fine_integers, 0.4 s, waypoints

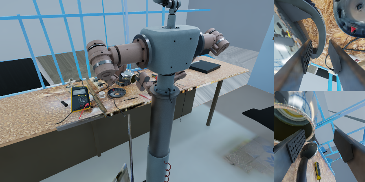R 540 -114 127, 99 -16 7, -12 -36 92, 53. L 591 53 105, 41 -10 -91, -30 93 -23, 30. Camera -668 584 742, 75 -43 -49, -50 -87 0
53959,-11405,12706,14691,8259,14124,5318,59145,5282,10475,-4834,26858,-2402,3038

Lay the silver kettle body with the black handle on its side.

53518,-11622,13131,14612,8241,14113,5362,58770,5382,11238,-4919,26897,-2350,2970
